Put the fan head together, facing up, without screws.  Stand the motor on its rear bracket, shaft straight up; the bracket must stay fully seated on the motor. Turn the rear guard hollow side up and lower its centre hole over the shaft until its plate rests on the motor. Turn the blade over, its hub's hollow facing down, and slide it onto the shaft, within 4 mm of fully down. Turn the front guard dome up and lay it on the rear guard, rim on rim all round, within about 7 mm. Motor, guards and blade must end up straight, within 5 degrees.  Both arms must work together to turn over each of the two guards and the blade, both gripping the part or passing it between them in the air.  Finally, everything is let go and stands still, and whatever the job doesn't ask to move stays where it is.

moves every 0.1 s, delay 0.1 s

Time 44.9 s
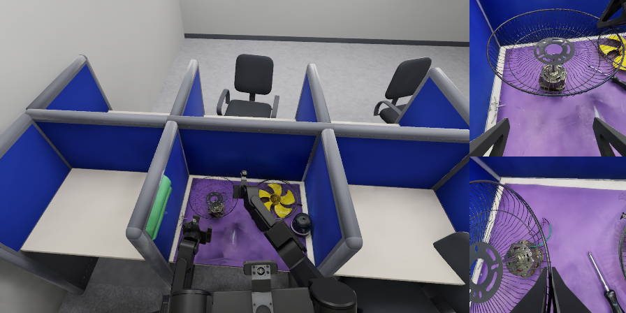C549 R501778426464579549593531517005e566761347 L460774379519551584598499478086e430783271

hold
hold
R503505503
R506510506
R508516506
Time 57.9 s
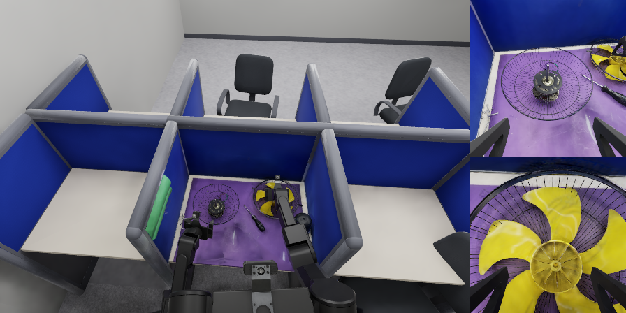C549 R556808439499586551600502499085e579768340 L463769382524548584597493476086e431784276

R505510498
R504507498
R503506498
R503505498
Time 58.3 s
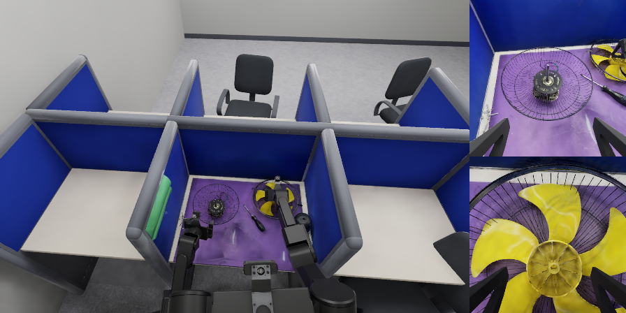C549 R557810439499586551600502499085e579768340 L463769382524548584597493476086e432784276

R503505498
R503505498
R502504498
R502502498
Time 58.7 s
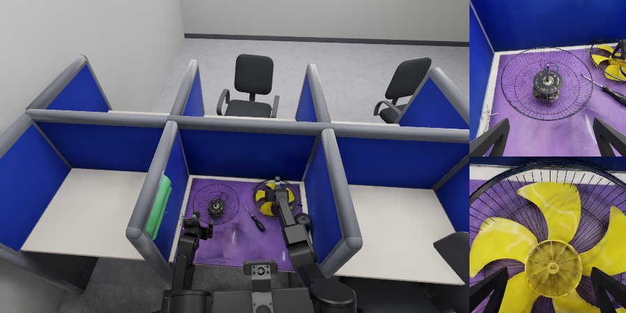C549 R557811439500586551600501499085e579768340 L463769382524548584597493476086e432784276

R502502499
hold
hold
hold
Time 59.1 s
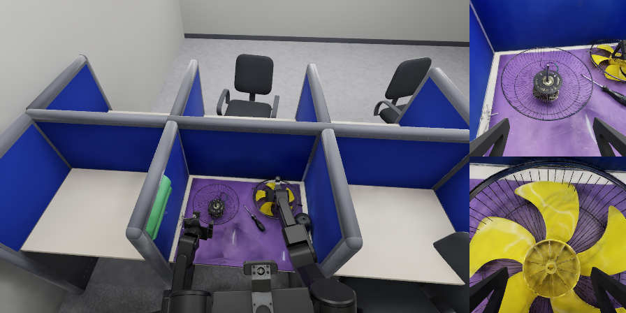C549 R558811439501586551600500499085e579768340 L463769382524548584597493476086e432784276

hold
R500504500
R500508500499500499500
R500508499
R498507499
R497505501
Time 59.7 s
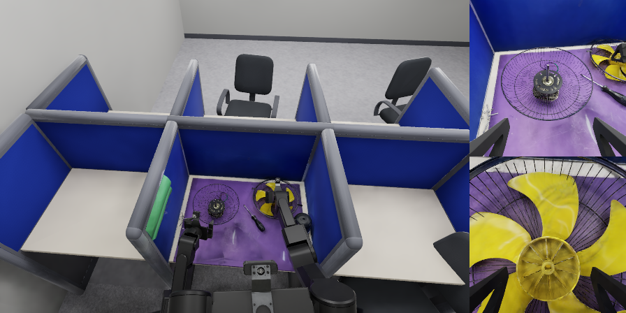C549 R559814439502587550600499498085e579768340 L463769382524548584597493476086e432784276

R497505500
R496506500
R496506501500499500500
R495507500
